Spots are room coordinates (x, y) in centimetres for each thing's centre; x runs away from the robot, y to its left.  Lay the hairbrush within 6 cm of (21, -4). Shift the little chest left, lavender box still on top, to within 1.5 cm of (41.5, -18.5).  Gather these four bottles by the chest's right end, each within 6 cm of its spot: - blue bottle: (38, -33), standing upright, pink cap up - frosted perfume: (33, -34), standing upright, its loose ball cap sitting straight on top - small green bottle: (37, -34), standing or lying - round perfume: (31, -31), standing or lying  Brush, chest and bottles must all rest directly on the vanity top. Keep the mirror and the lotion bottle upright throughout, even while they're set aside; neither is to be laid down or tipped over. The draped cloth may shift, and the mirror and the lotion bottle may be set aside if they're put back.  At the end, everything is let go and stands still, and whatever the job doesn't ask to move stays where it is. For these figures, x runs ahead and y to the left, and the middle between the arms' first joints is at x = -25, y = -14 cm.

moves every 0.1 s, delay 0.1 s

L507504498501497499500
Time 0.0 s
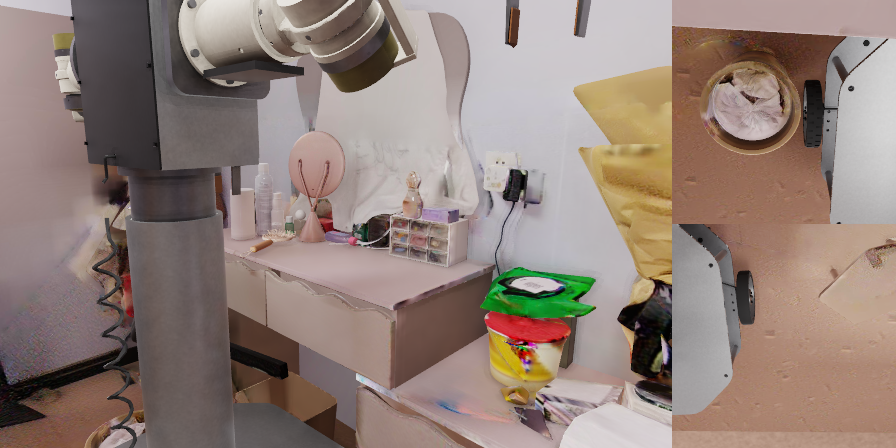C511 R572468413499600503570503429084 L421540574500600499573499432085

L514509496503495499500
L527517492506489497500
L538524489509485495500
L541526487509485495500
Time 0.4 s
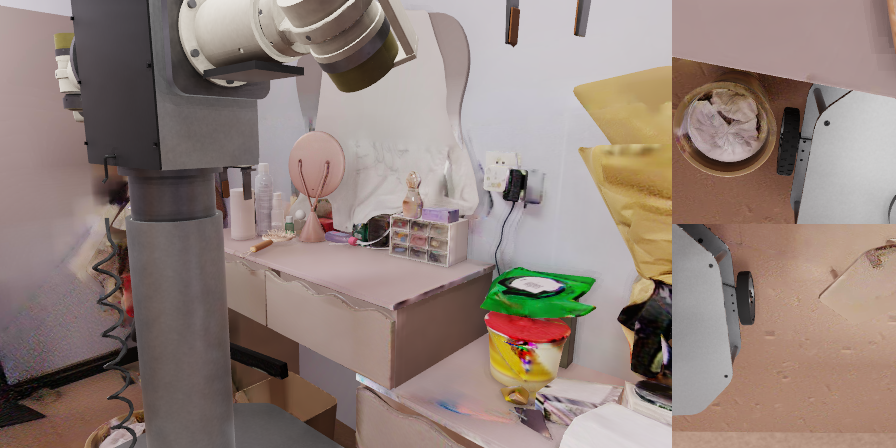C511 R572468413499600503570503429084 L432546572505600508585500447085

L542526486509484495500
L532520488507489497500
L521513491504495498500
L510506496502498499500
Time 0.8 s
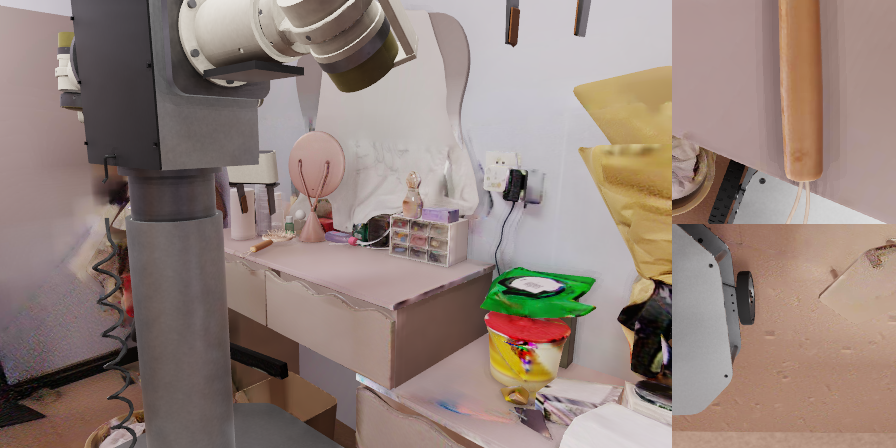C511 R572468413499600503570503429084 L445555568508598518593499464085

L502501497
hold
hold
hold
L500508499501501501460
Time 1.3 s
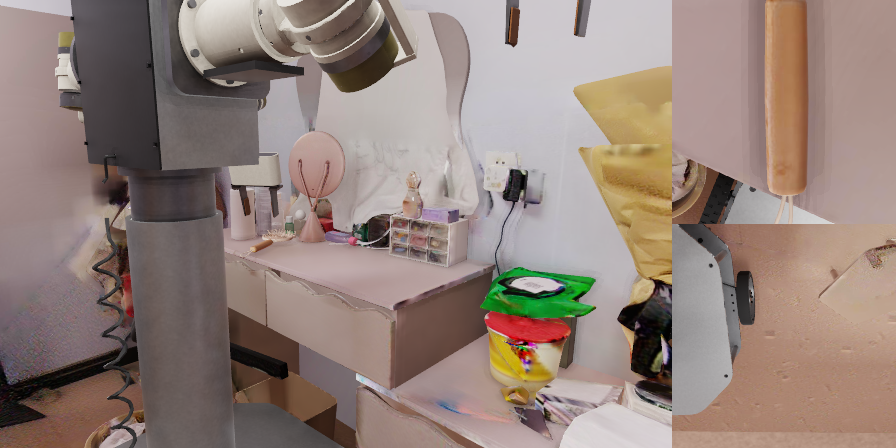C511 R572468413499600503570503429084 L446555568508598519594499465085

L500515499501500501460
L501527499500499500481
L502537499500499500495
L500533499
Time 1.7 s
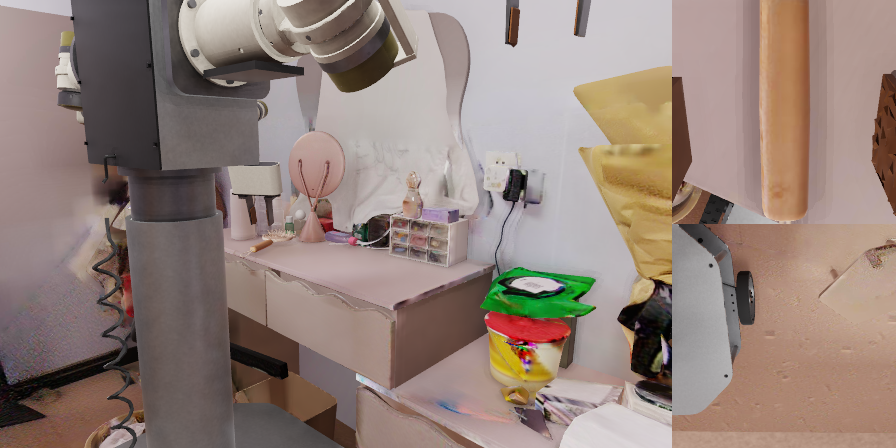C511 R572468413499600503570503429084 L446566568507598520594500466047

L500525498
L499520499
L499517499
L500514499
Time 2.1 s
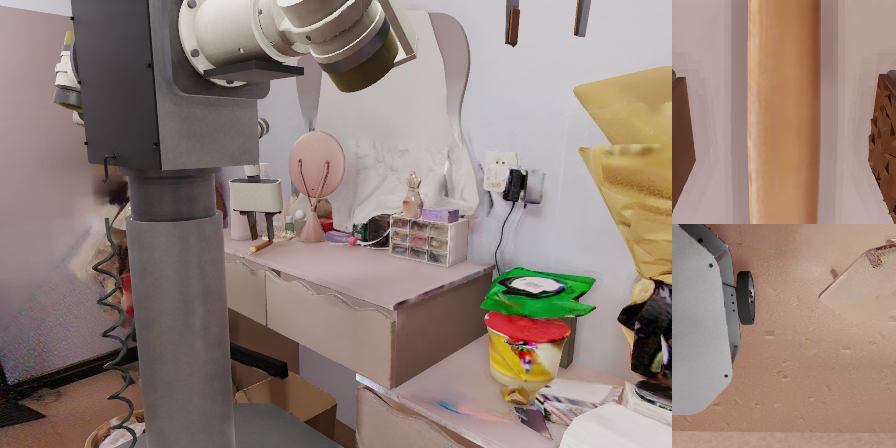C511 R572468413499600503570503429084 L446575568507598519594500466046

L500513498
L500507499
L500502499
hold
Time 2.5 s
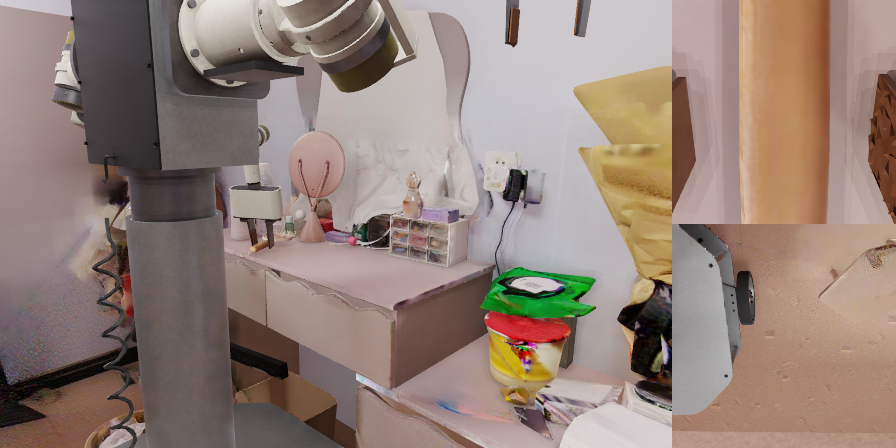C511 R572468413499600503570503429084 L446578568507598519594500466046

hold
L500500500501500500460
L500500500501500500460
L500500499500500500476
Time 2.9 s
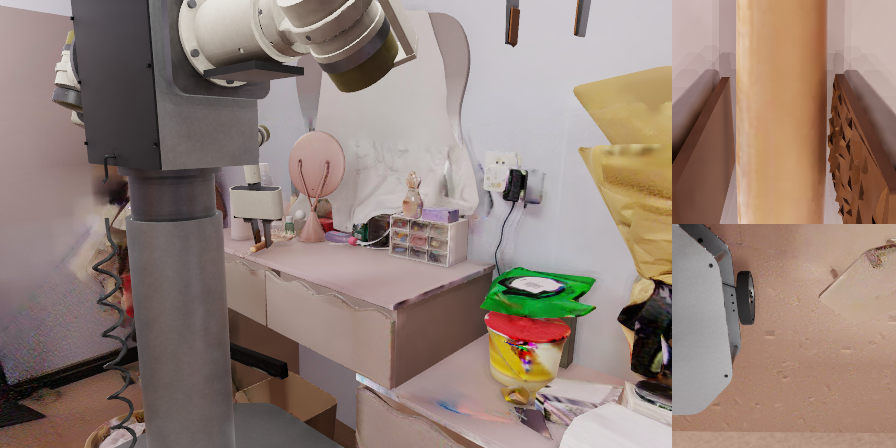C511 R572468413499600503570503429084 L447578568507598520594500466022

L500499500500500500480
L500500500500500500480
L500500500500500500480
L499494499
L499489499
L499482496
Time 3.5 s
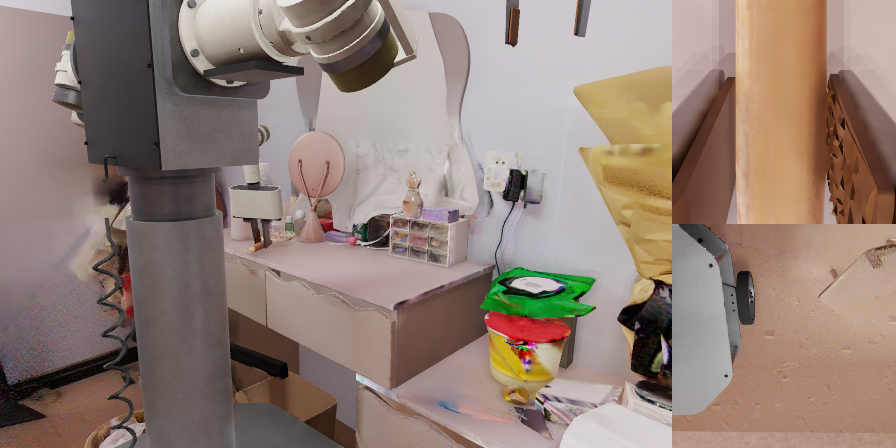C511 R572468413499600503570503429084 L446576567507598519594500466022

L498476495
L499478495
L499482496
L500490497
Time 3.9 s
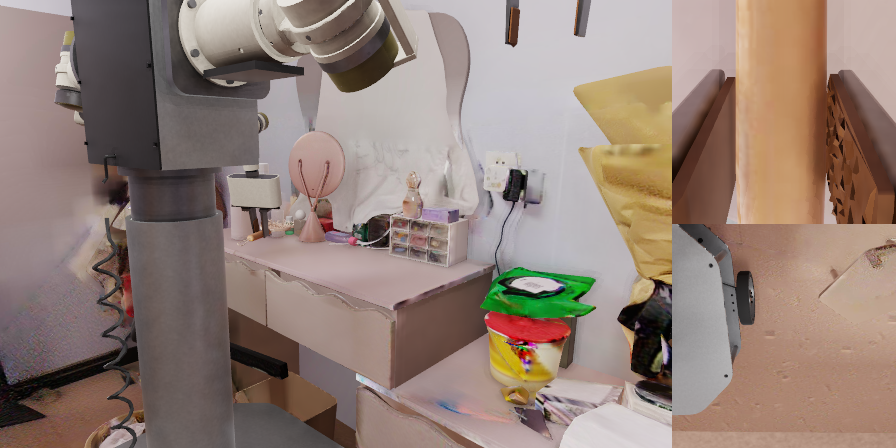C511 R572468413499600503570503429084 L446568565507598519594500466022

L500497499
hold
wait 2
R500503504501504500500 L507499496500497500490
R499505508501508500500 L513499491500493500490
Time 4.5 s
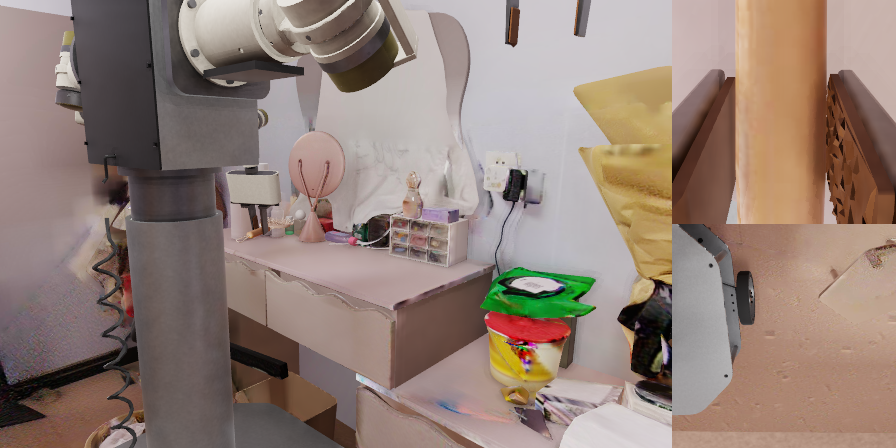C511 R572468414499600503568503427084 L446567564506598520595501468022

R499510516502516501500 L526497480500487500490
R499514524503524501500 L536495471500482500490
R498519531504531501500 L546496466500482500490
R497522537504537500500 L549497465500481500490
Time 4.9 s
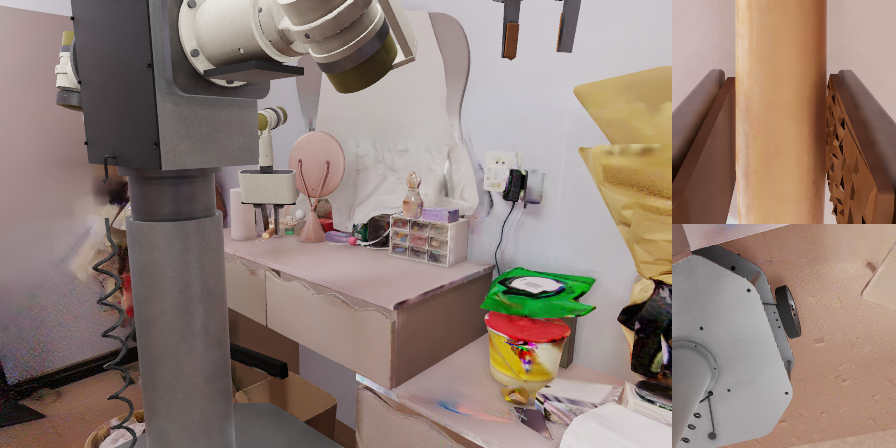C511 R571474424499600509537509407084 L460566555500598521600501494022

R497525540504539501500 L551500466499481499490
R496526541505539501500 L553502467499481499490
R497528540505539502500 L545504473500484500490
R497531540505538503500 L537505477500488500490
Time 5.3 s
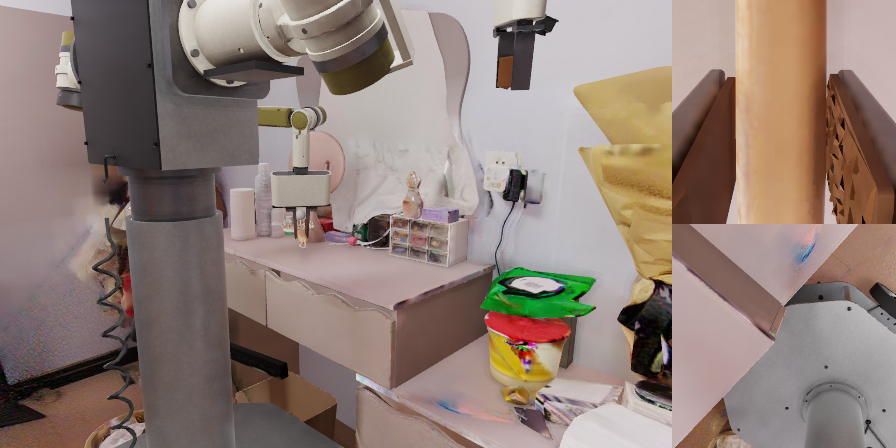C511 R570484442505599516475517405084 L481566542496598520598500522022

R496535541506537505500 L522517487500493500490
R496537541506535506500 L509527494
R497541539506534508500 L502524497
R496544539507533509500 L500516498
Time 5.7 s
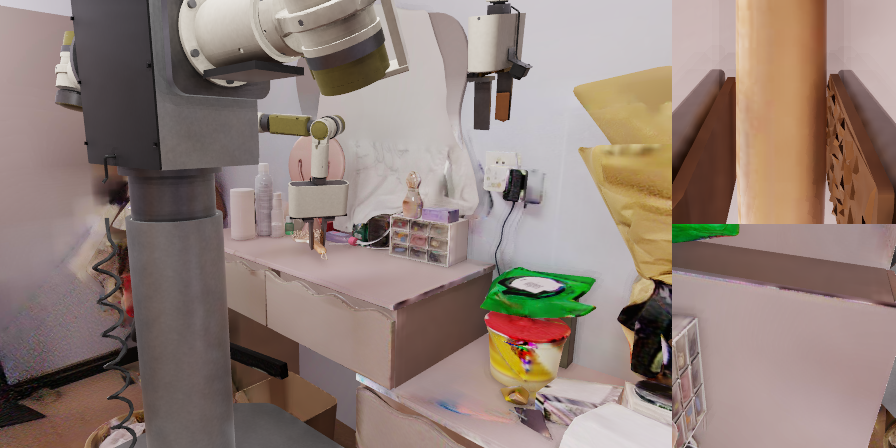C511 R570499460507597523427520435084 L487574540494598520596500529022

R496547539508532510500 L499511499
R496549539509531511500 L499510500
R497549537509530511500 L500505500
R497549535509529511500
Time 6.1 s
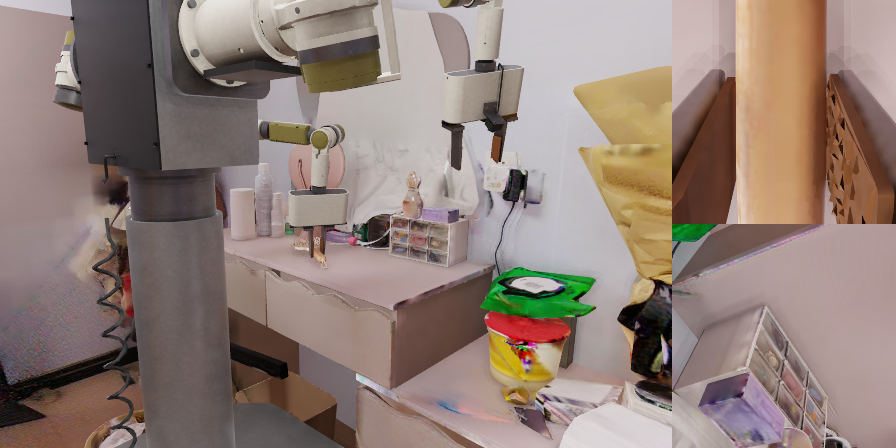C511 R569519477506594534403513481084 L486578539494598520596500529022

R496542530507524509500 L500500500500500500526
R497535524506519507500 L500500500500500500526
R497524517504513505500 L500500500500500500515
R498517509502508504500
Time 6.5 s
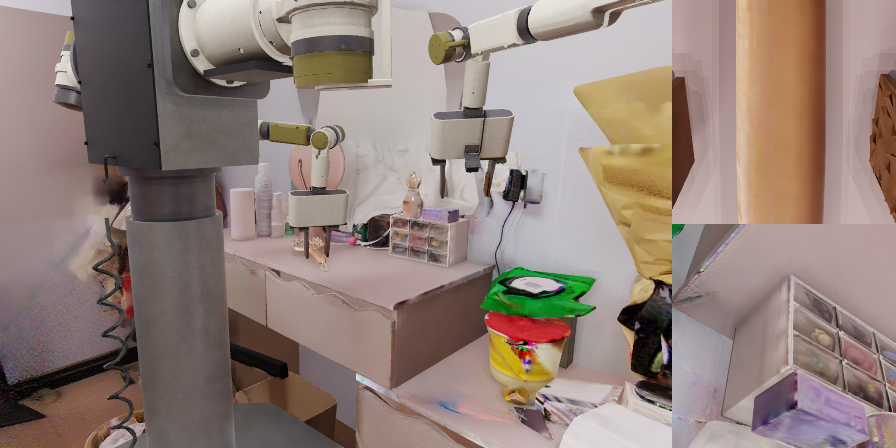C511 R567534488507591541401501513084 L486578539494598520596500529047

R499508505501504502500
R500502501
hold
hold
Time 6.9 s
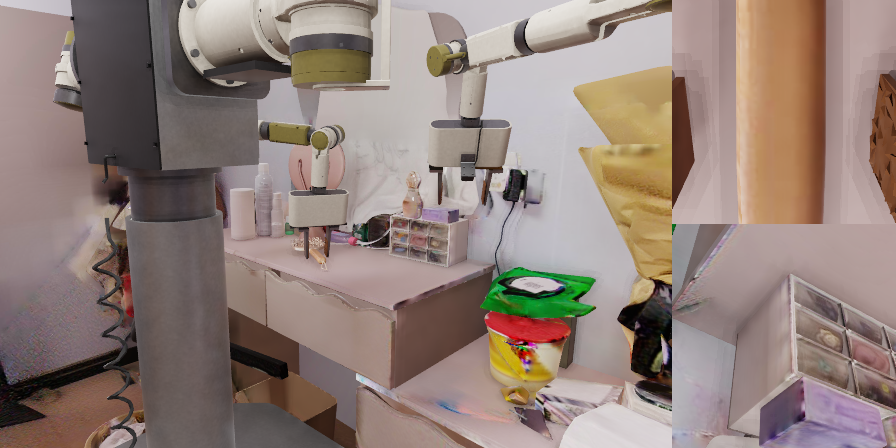C511 R567535489506591542401500515084 L486578539494598519596500529047

hold
L500493500
L500485500
L501472502
L502462503501500500500
L508465513507501501522
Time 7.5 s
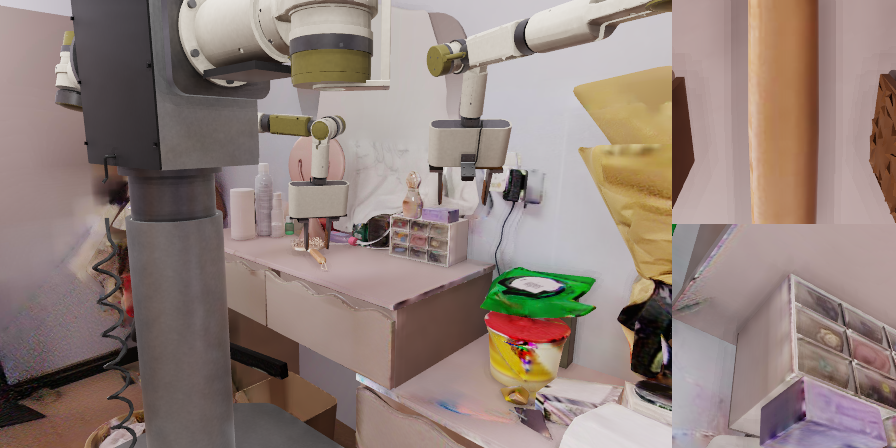C511 R567535489506591542401500515084 L487568539494598520596501528047

L514472522511501503522
L520476529515502504506
L524477536518503504500
L525477536519503504500
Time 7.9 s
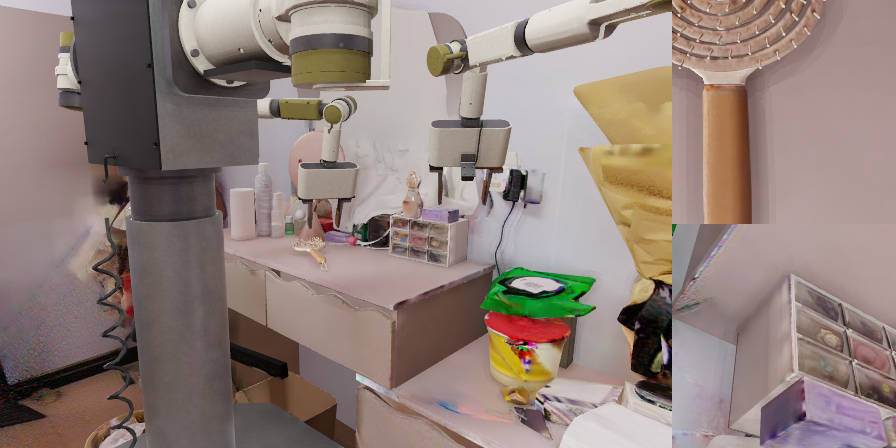C511 R567535489506591542401500515084 L495556555488589544597500525069

L525477536520503504500
L523480533518503504500
L521482529516502504500
L515487520511501503500
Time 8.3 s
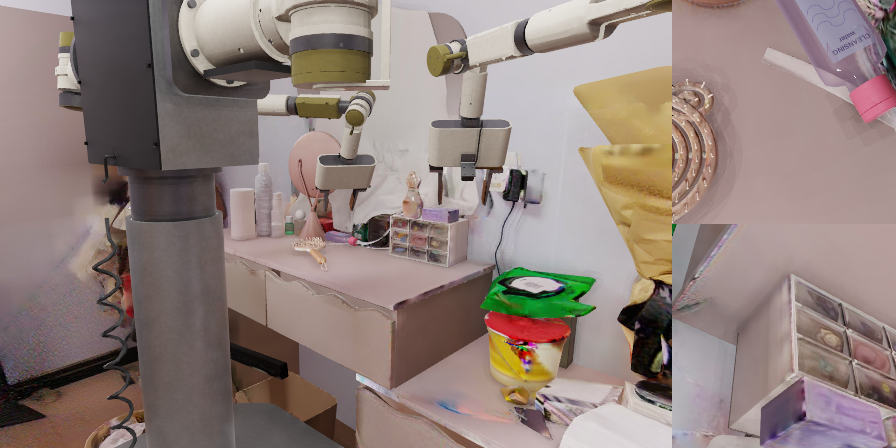C511 R567535489506591542401500515084 L504547569485574566598500522069

L509492512507501501500
L504496506503501500500
hold
hold
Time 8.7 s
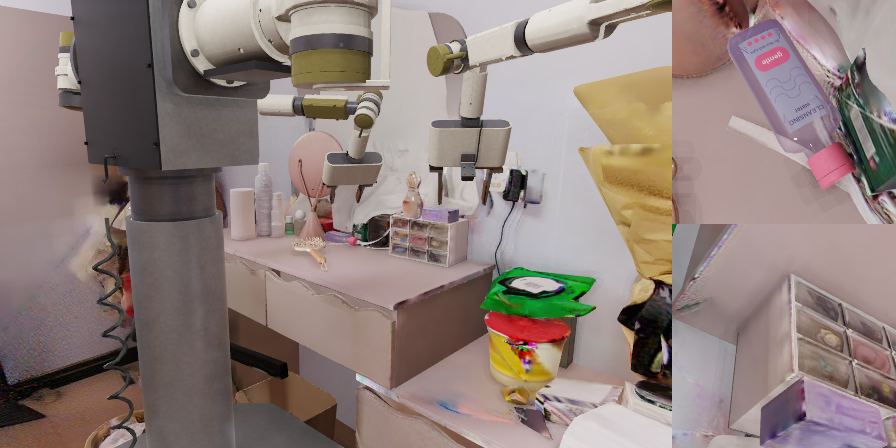C511 R567535489506591542401500515084 L506545571486571569598499521069

hold
L499505503499497498487
L498510506497495496487
L496519513494490492494
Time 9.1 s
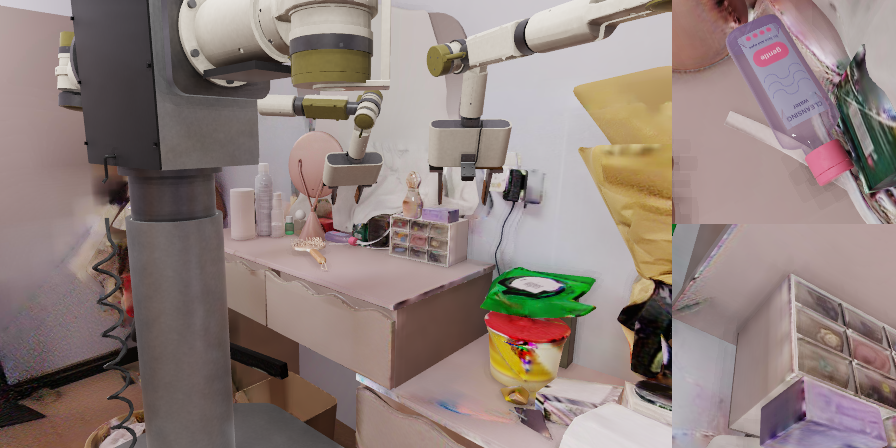C511 R567535489506591542401500515084 L506548573486574566596495526058

L494526519492485489500
L492531524490482487500
L492534525489481485500
L492532525490483486500
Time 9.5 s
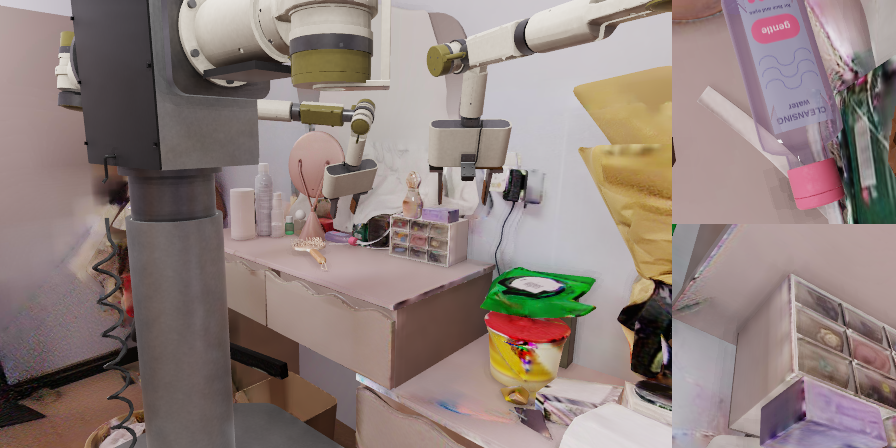C511 R567535489506591542401500515084 L504560580487584552586483548057

L492529522491485488500
L494522517494489492500
L495517512497494496500
L497516509499497498500
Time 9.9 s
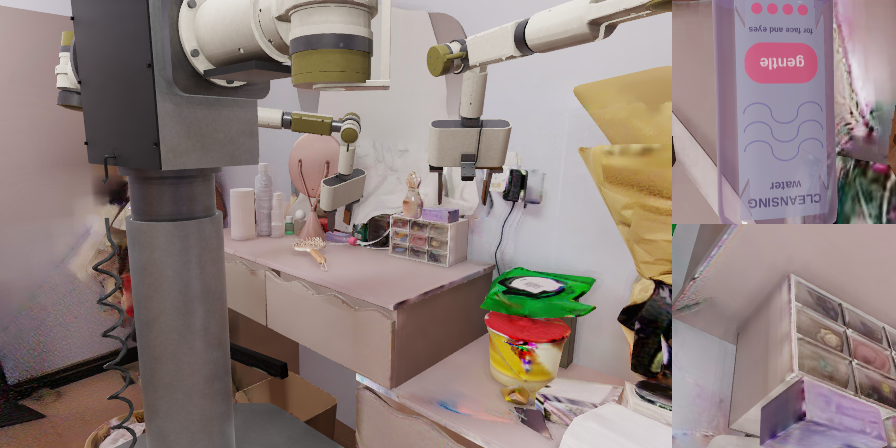C511 R567535489506591542401500515084 L501570588491590542574478563057

L498515507
L498514506
L498513506
L499507503
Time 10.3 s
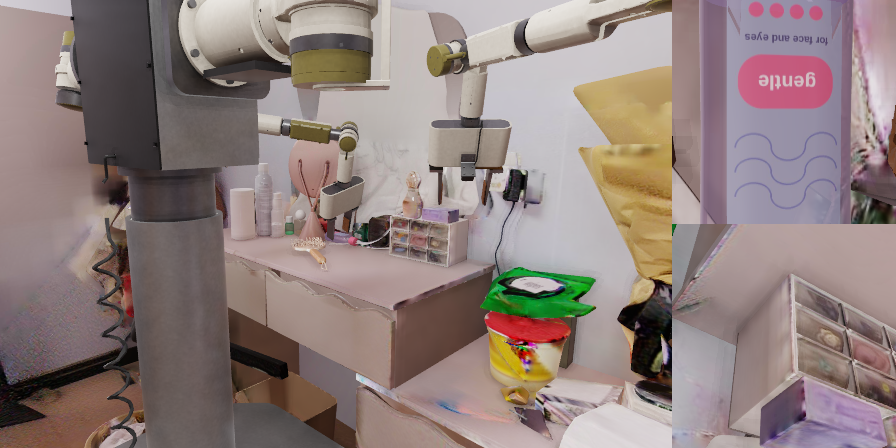C511 R567535489506591542401500515084 L501576590491590542573477564057

L499502500
hold
hold
L501500500499500500460
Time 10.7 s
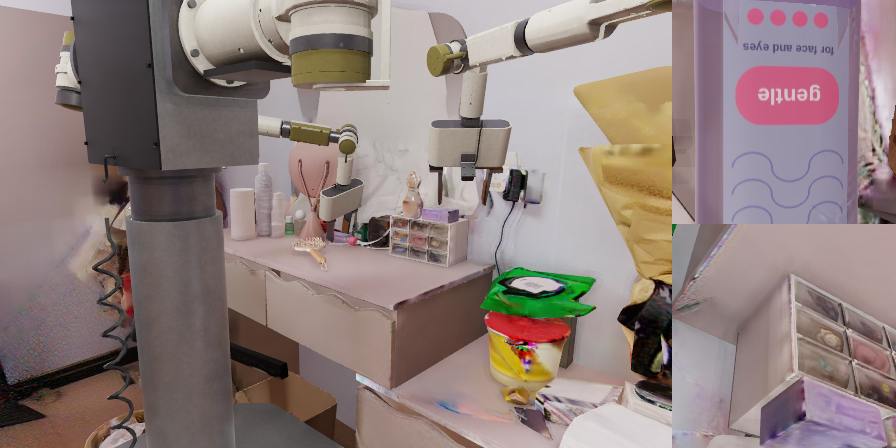C511 R567535489506591542401500515084 L501576591491590542573478564057

L500500501499500500460
L500500500500500500460
L500500500500500500460
L500500500500500500460
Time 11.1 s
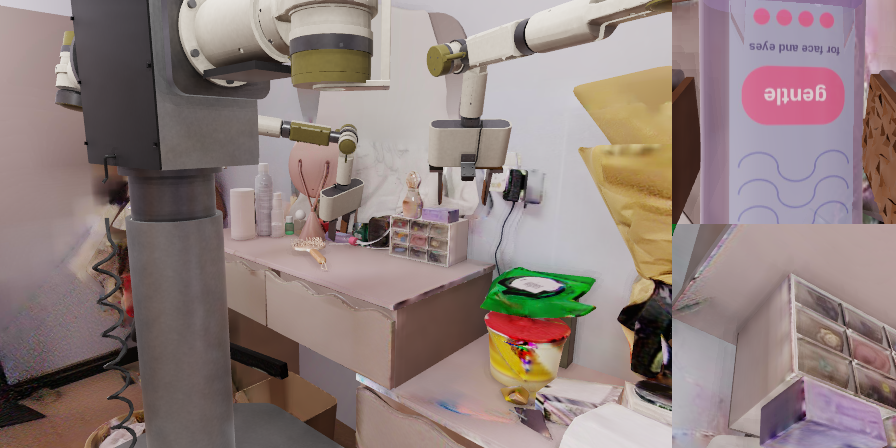C511 R567535489506591542401500515084 L501576591491591542573478564042

L500498500500504500490
L501495499500508500490
L500496499500511500490
L500497499500514500490
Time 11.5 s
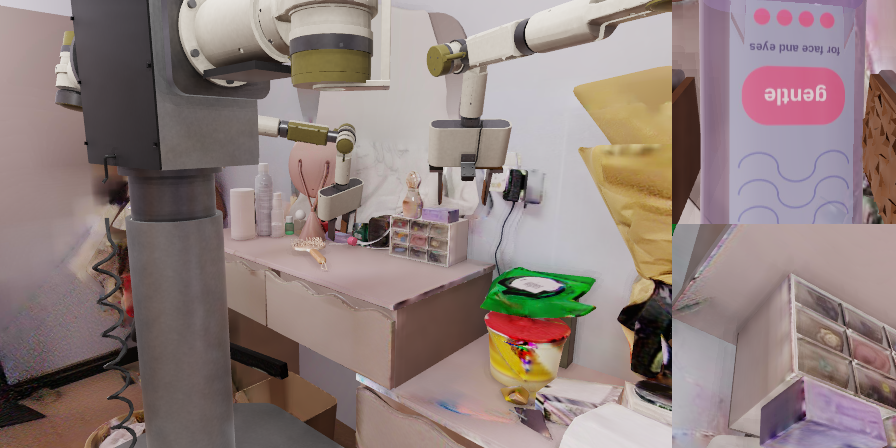C511 R567535489506591542401500515084 L501576590495591542580478556042

L499498500500517500490
L499500499500520500490
L499500499500520500490
L499500499500519500490
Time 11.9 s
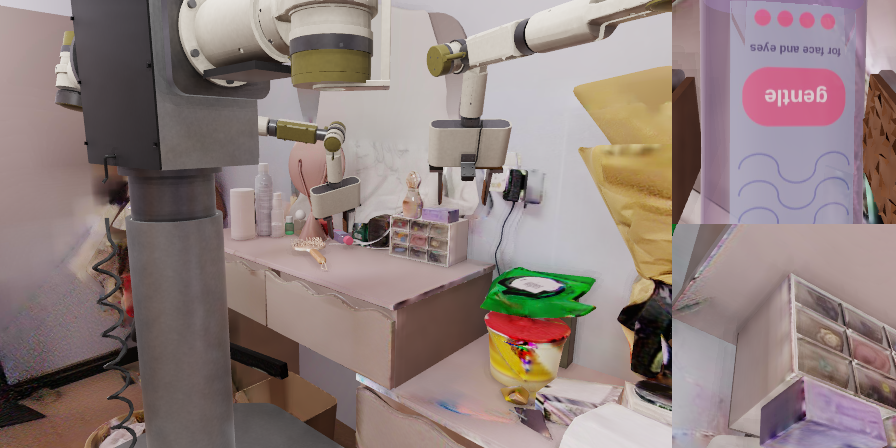C511 R567535489506591542401500515084 L501574589508591542593478531042

L499502500500514500490
L499503500500509500490
L499504500500507500490
L499505500500506500490
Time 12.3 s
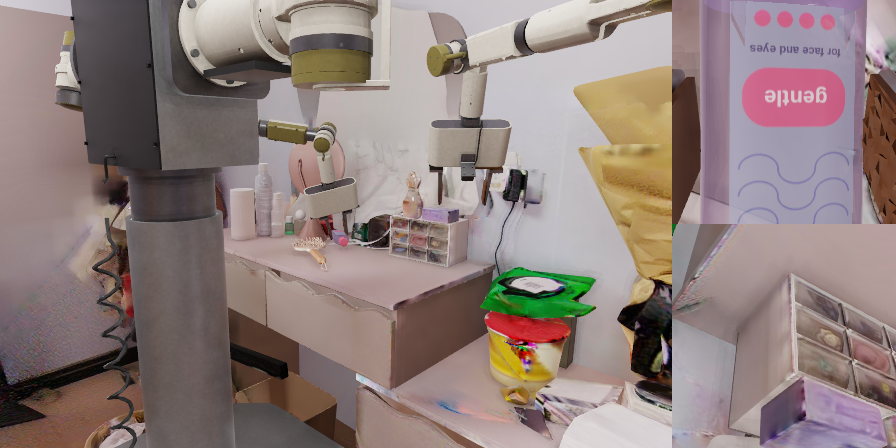C511 R567535489506591542401500515084 L501576589515591540597478514042

L499503500
hold
L500500500500500500515
L500500500500500500515
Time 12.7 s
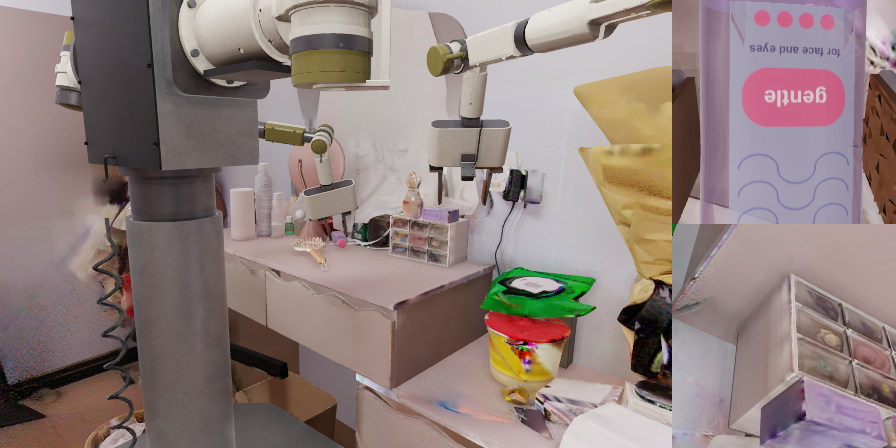C511 R567535489506591542401500515084 L501576589516591539597478512052

L500500500500500500510
hold
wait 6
L500496492
L500493484
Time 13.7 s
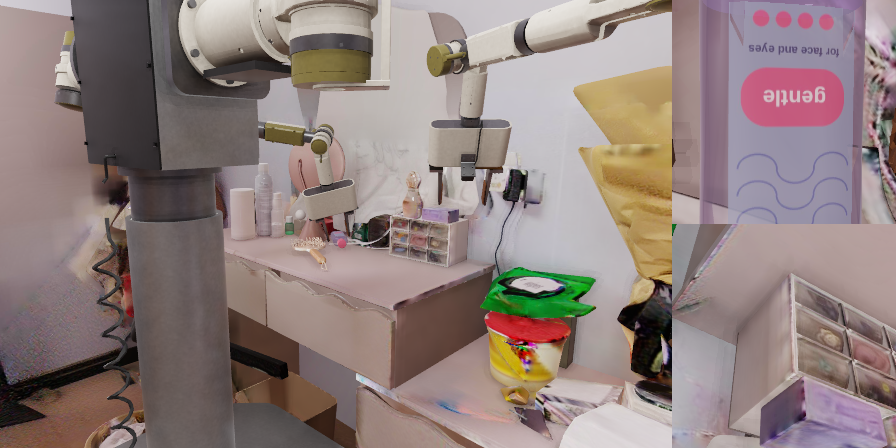C511 R567535489506591542401500515084 L501576588516591539597478512057

L502490478504500504500
L502488474509499507500
L506489471516499511481
L507491473522499516481
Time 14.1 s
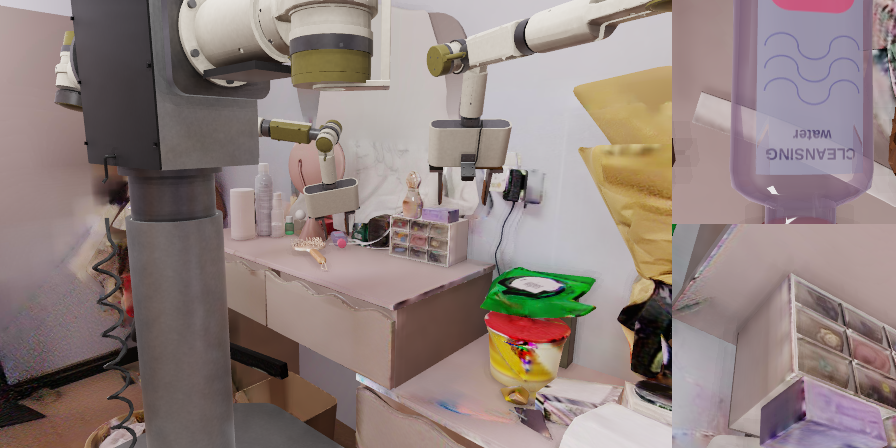C511 R567535489506591542401500515084 L501571580505585553599487512046

L509497475519499513492
L508503478514499508500
L504510489508500504500
L502516495503500502500
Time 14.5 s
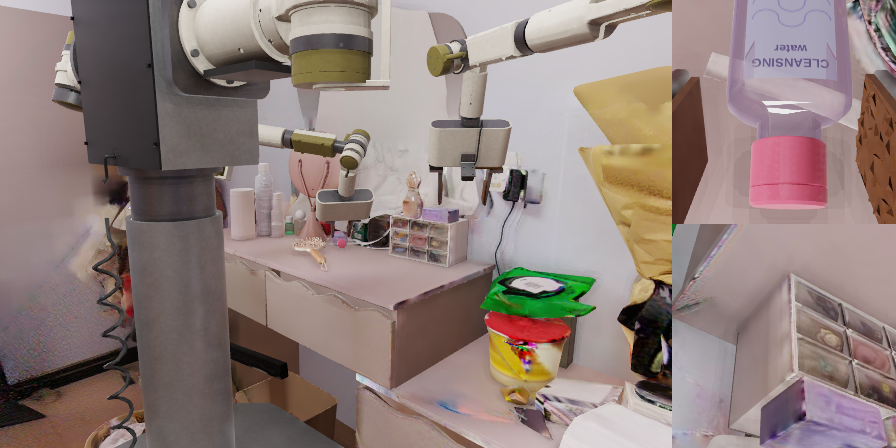C511 R567535489506591542401500515084 L503572571493571570599499512039

L499516498
L499515500
L500508501
L500502500
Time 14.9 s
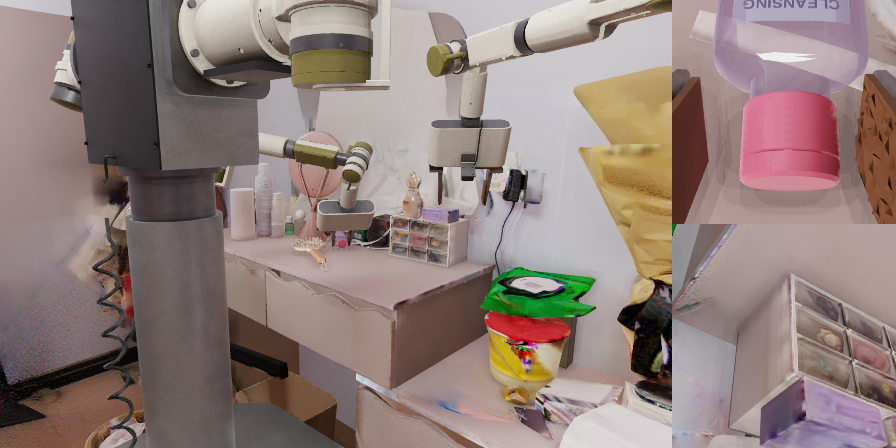C511 R567535489506591542401500515084 L503577572491571570599500513039

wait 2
L501499500
L501498500
L501499500500500500462
L501500500500501500462
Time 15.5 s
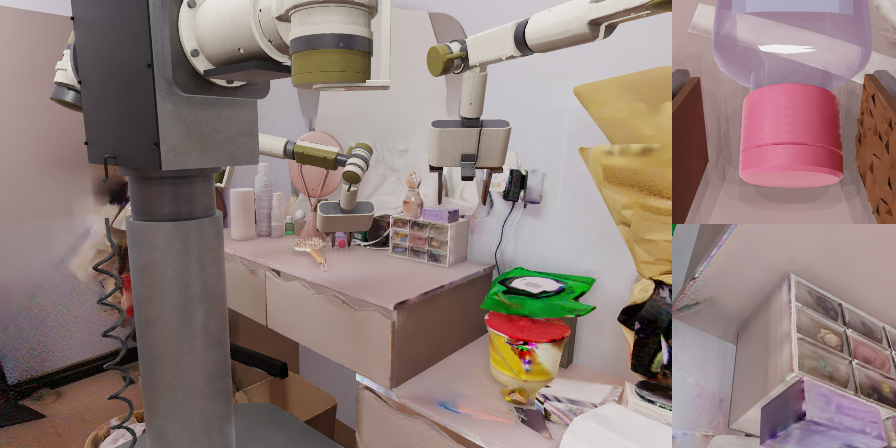C511 R567535489506591542401500515084 L503577572491571570599500513023

L500500500500501500478
L500500501500500500479
L500500500500500500479
L500495499
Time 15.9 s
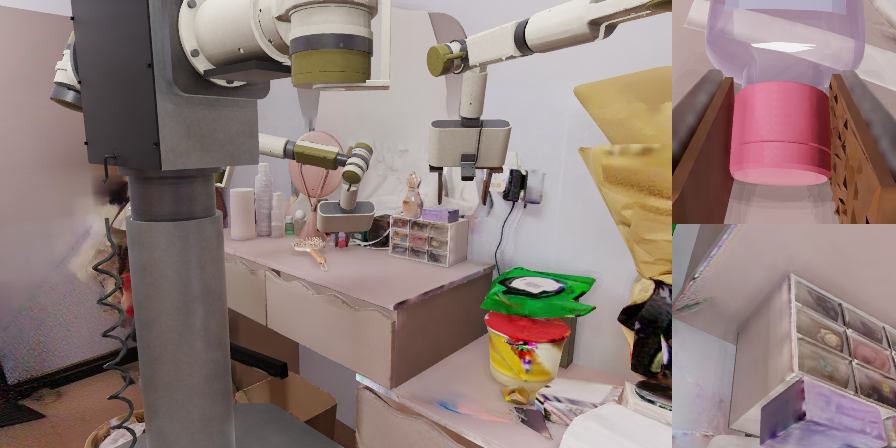C511 R567535489506591542401500515084 L503577571492571570599500512023

L500490498
L501484492
L502479489
L503472482
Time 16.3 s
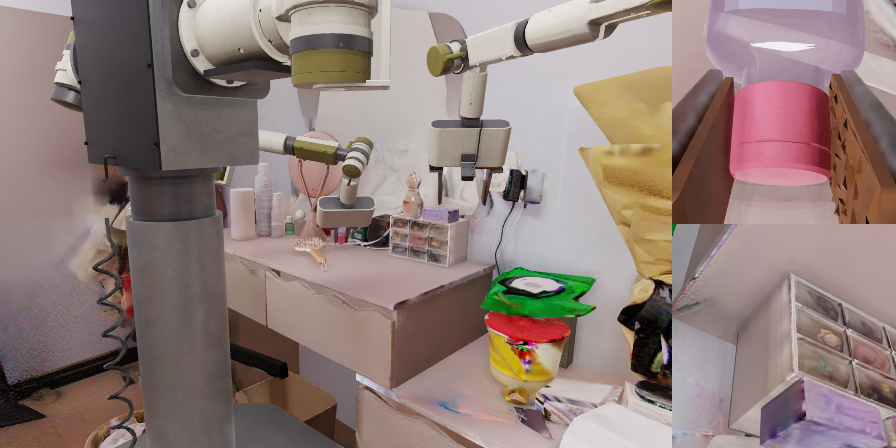C511 R567535489506591542401500515084 L503572569491571570599501512023

L504467476
L504474481
L503482487
L501491494
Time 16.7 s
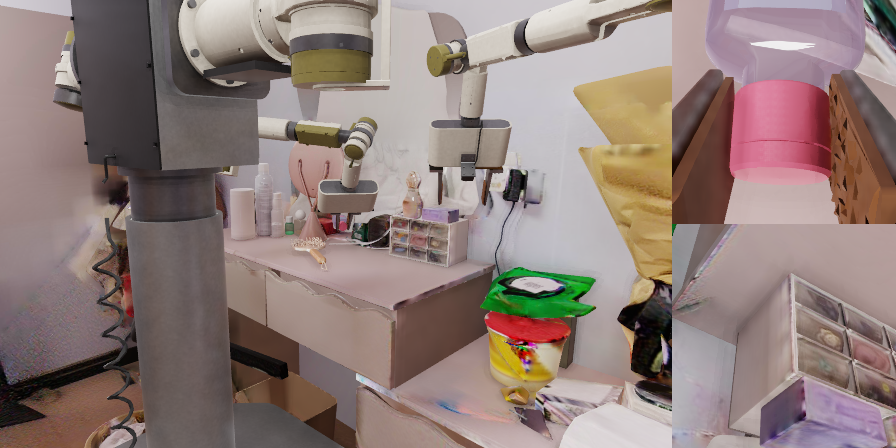C511 R567535489506591542401500515084 L504561561491571570599501512023

L501497499
hold
hold
R503506505502500499460 L500496496499498496490
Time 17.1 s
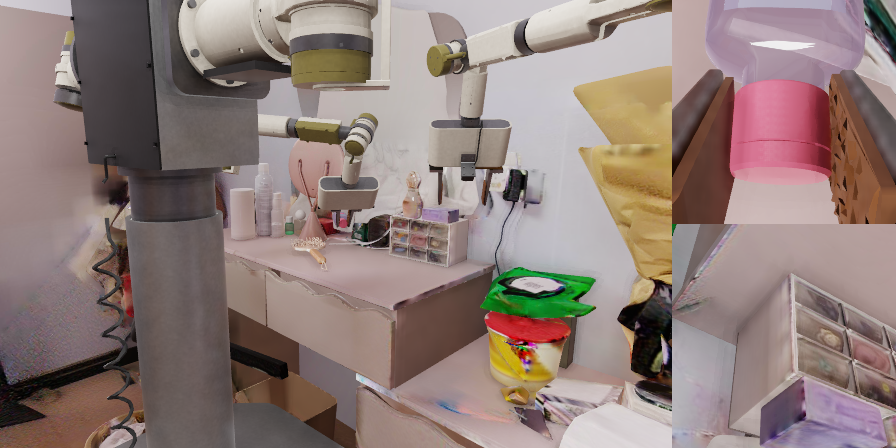C511 R568535490507590542401501515074 L504560560492571570599499512023

R506512511504500499460 L500491493498496492490
R511525521506500499460 L500484490497494488490
R517535530509500499460 L500479487496492484490
R519542535510500499467 L501478486494491482490
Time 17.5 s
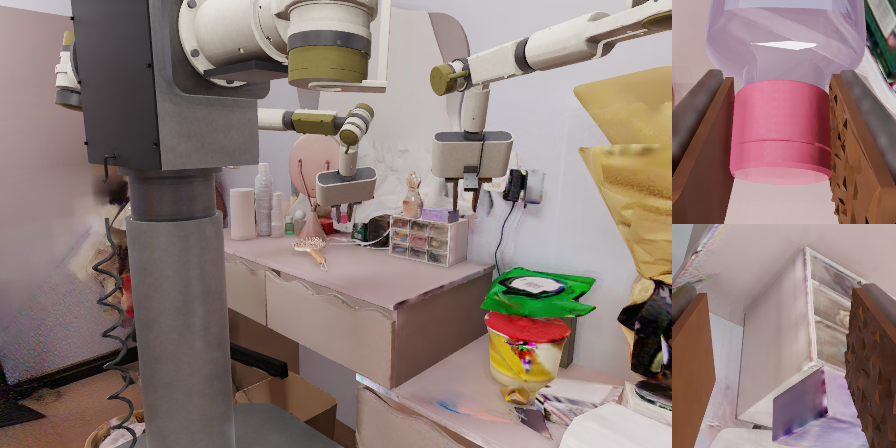C511 R573543499508586551401501515016 L504554555498575566596484522023

R521545537510500499484 L501479487493490482490
R517549538509499499500 L502482489492488482490
R515550537508500499500 L503485489491488482490
R507544531504500500500 L503488491489487483490
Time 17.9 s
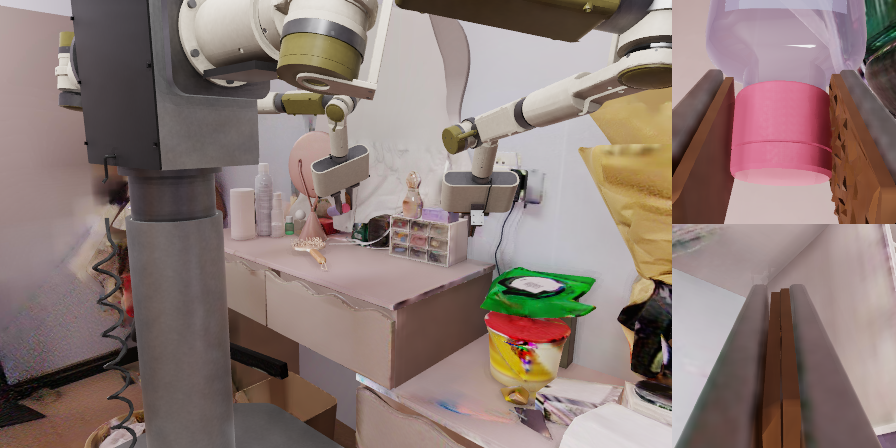C511 R582564517510576564401501515000 L506546549510583555580460544023

R501539524 L504491492488486484490
R495522518 L504493493487485484490
R491510512 L505495493486485484490
R491503510 L505495494487486485490
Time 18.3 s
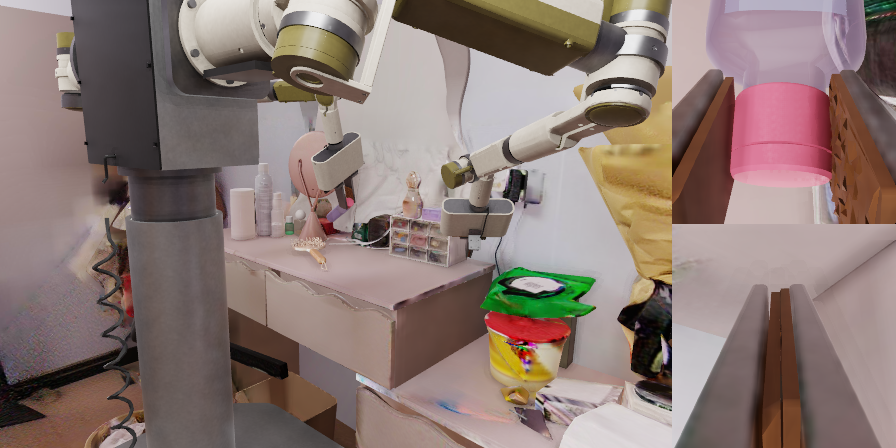C511 R580572524510576564401500514000 L508544545521589541556455569023

R492501509 L504495494487486485490
R492500508 L504495493487486484490
R491500508 L504494494487485484490
R491500508 L504495493486485484490
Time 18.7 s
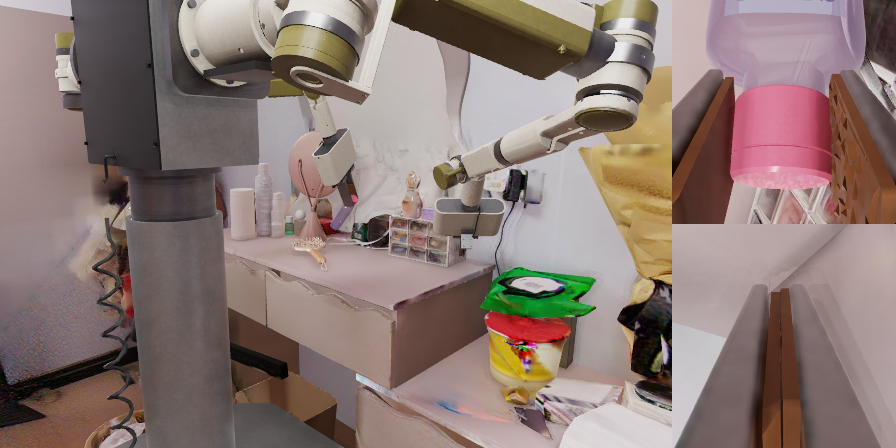C511 R578572527511576564401502515000 L511542541535589529528460588023

R491500509 L504495493486486484490
R492500509 L504495494487486484490
R492500508 L504495494487485484490
R491500508 L504495493487486485490
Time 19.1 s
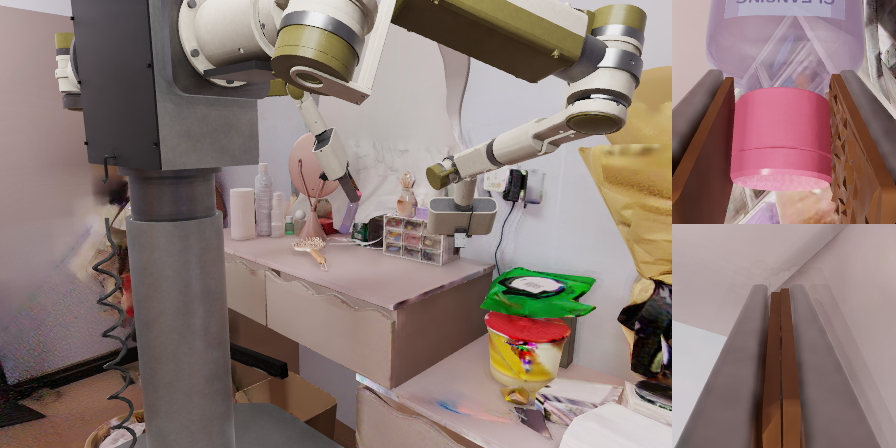C511 R576572530511576564401502515000 L513539538549584522501473596023

R491500508 L504495493487486485490
R492500508 L504495493486486484490
R493500507 L504496493487486484490
R495500504 L503497495490489488490
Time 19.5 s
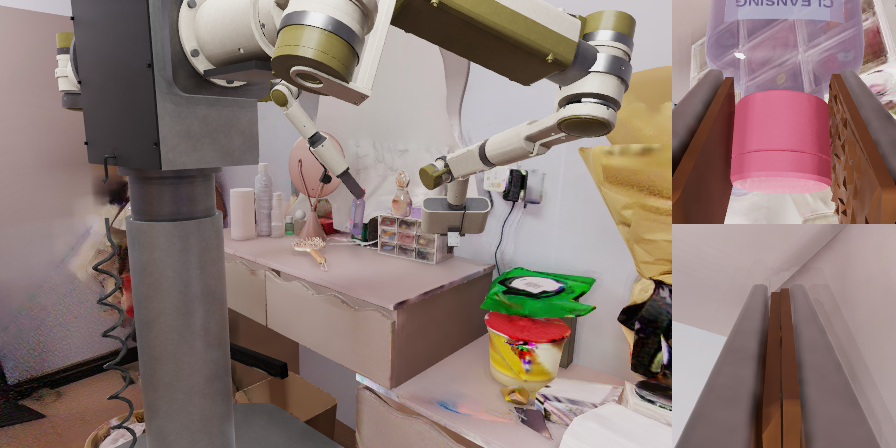C511 R573572533511576564401502515000 L515536535564574519476496597023

R498500501 L502498495493493492490
L501499498497497496490
hold
hold
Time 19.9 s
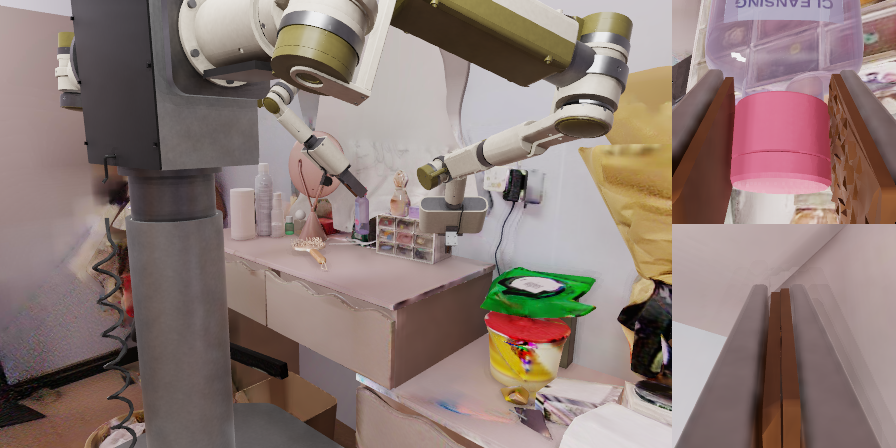C511 R572572534511576564401502515000 L516536534568571518470504595023

hold
hold
R505496494
R510492487
R509481479500496499500
